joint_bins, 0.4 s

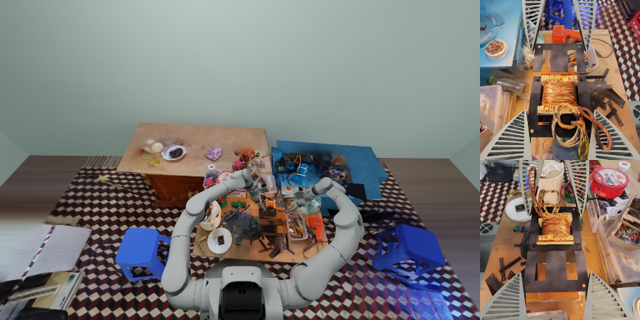R joints 63 -56 -155 -63 66 21 66, 531 -321 282, 5 57 -82, 99 -10 -1, 99. L joints -36 7 92 -62 -40 39 -57, 543 -177 286, -6 -48 -88, -100 10 1, 97. Camera -69 18 1460, 65 -2 -76, -1 -100 2

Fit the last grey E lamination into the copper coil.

128 128 128 128 128 128 128 204 128 121 128 135 128 128 128 203
